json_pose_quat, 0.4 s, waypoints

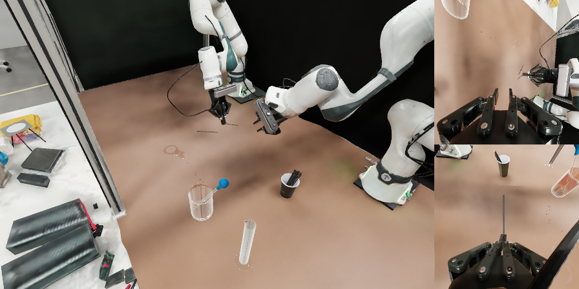R 396 -102 148, 0 43 -90, 100 8 4, 3. L 379 124 252, 6 -61 -79, 0 -79 61, 30. Camera 924 659 789, -41 -64 -65, -84 54 0
{"right": {"position": [0.396, -0.102, 0.148], "rotation": [0.148, -0.660, -0.718, -0.163], "gripper": 0.003}, "left": {"position": [0.379, 0.124, 0.252], "rotation": [0.324, 0.946, 0.007, 0.030], "gripper": 0.030}}

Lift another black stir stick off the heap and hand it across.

{"right": {"position": [0.388, -0.066, 0.158], "rotation": [0.188, -0.665, -0.697, -0.193], "gripper": 0.000}, "left": {"position": [0.382, 0.099, 0.247], "rotation": [0.396, 0.918, 0.008, 0.017], "gripper": 0.029}}
